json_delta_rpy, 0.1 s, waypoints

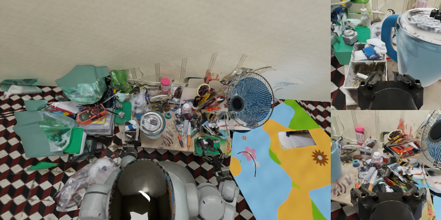R 266 -347 239, 82 9 -56, 13 -99 3, 97. L 399 159 95, 76 -3 -65, -4 -100 0, 25. Camera 71 -43 1368, 39 -1 -92, -2 -100 1

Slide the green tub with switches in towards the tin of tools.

{"right": {"position": {"x": -40.6, "y": 0.9, "z": -48.8}, "rotation": {"roll": 1.5, "pitch": 0.9, "yaw": -6.9}}, "left": {"position": {"x": -4.1, "y": 3.9, "z": 4.3}, "rotation": {"roll": 0.3, "pitch": -0.1, "yaw": 0.3}, "grip": 0.27}}
